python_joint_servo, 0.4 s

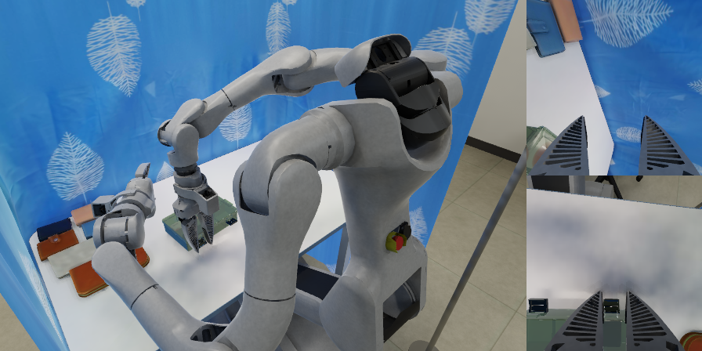R joints 22 14 -116 -64 12 23 68, 349 181 32, -12 -1 -99, -11 99 1, 39. L joints 92 23 -28 -121 -136 40 40, 524 236 177, 81 -50 -31, 26 -16 95, 94. Camera -309 504 756, 63 -53 -56, -64 -77 0
right.servo_j([0.381, 0.241, -2.019, -1.117, 0.207, 0.394, 1.189])
right.gripper.move(0.039)
left.servo_j([1.614, 0.396, -0.490, -2.105, -2.371, 0.702, 0.699])
left.gripper.move(0.094)

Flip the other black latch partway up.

right.servo_j([0.546, 0.205, -2.073, -1.641, 0.074, -0.145, 1.040])
right.gripper.move(0.040)
left.gripper.move(0.095)
